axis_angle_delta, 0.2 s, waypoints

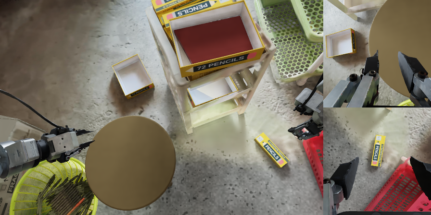R 512 -277 391, 19 13 -97, 73 -69 5, 67. L 443 325 453, 42 -35 -84, -90 -30 -32, 26. Camera 301 3 1071, 35 17 -92, 6 -99 -16

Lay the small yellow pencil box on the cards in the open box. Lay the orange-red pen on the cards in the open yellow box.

right position: -1.4 -1.5 -6.8; rotation: -0.61 0.22 -0.76 3.9; gripper: 6.8
left position: -2.7 4.3 -4.3; rotation: -0.32 0.31 0.89 3.9; gripper: 2.6
